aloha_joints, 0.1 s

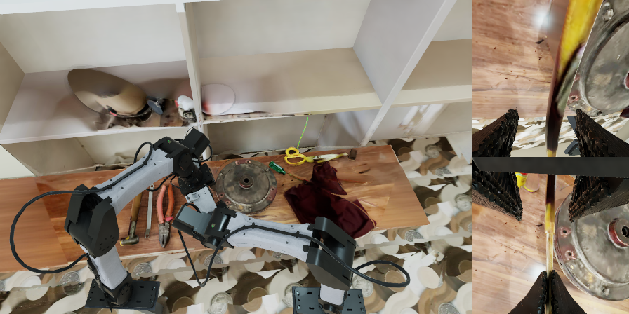R joints 72 104 79 -45 39 31, 228 38 134, 69 5 -72, 40 -86 32, 6. L joints -32 103 86 -63 17 -58, 291 71 126, -1 -33 -94, 40 -87 30, 52. Camera -128 -43 963, 55 2 -83, 4 -100 -1
[-0.559, 1.800, 1.510, -1.101, 0.289, -1.011, 0.55, 1.255, 1.810, 1.386, -0.784, 0.687, 0.549, 0.07]

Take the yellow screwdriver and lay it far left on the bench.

[-0.559, 1.798, 1.510, -1.091, 0.288, -1.019, 0.11, 1.255, 1.809, 1.388, -0.784, 0.687, 0.549, 0.00]
